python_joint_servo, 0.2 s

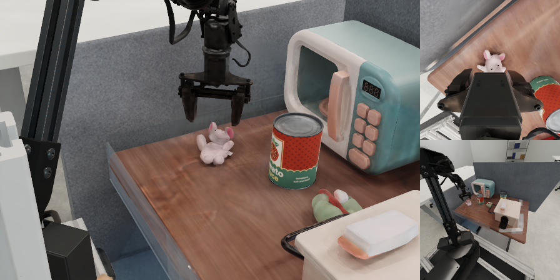R joints 45 32 -6 2 63 -14, 274 288 56, -2 0 -100, 85 -52 -2, 55. Camera 12 -352 423, 32 80 -51, 93 -37 0
arm.servo_j([0.794, 0.566, -0.098, 0.043, 1.097, -0.253])
arm.gripper.move(0.055)

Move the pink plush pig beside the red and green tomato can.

arm.servo_j([0.767, 0.456, -0.095, 0.039, 1.171, -0.268])
arm.gripper.move(0.056)
